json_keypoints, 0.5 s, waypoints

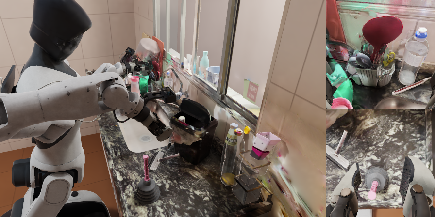R 369 -392 453, 66 1 -75, 1 -100 0, 51. L 512 436 408, 96 28 -5, 28 -96 -1, 121. Camera 146 -1028 932, 28 82 -50, 95 -32 0
{"right": {"points": [289.9, -393.5, 543.3, 368.9, -356.6, 453.5, 369.9, -427.9, 453.4]}, "left": {"points": [396.6, 402.6, 413.8, 531.3, 368.8, 407.3, 491.9, 503.7, 408.1]}}

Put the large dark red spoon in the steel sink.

{"right": {"points": [289.0, -400.8, 546.5, 368.9, -364.5, 457.1, 369.1, -436.8, 457.2]}, "left": {"points": [406.1, 405.5, 410.6, 540.8, 371.4, 404.0, 501.6, 506.4, 404.8]}}
